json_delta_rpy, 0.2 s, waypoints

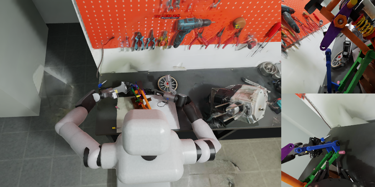R 483 -33 85, 45 87 -21, 52 -44 -73, 19. L 518 70 97, 36 -93 -6, -73 -24 -64, 9. Camera -117 42 1152, 47 -3 -88, -5 -100 1

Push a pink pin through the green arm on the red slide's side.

{"right": {"position": {"x": 1.6, "y": -1.8, "z": -0.2}, "rotation": {"roll": -3.5, "pitch": -8.0, "yaw": 3.7}}, "left": {"position": {"x": 0.1, "y": -0.3, "z": -0.2}, "grip": 0.00}}
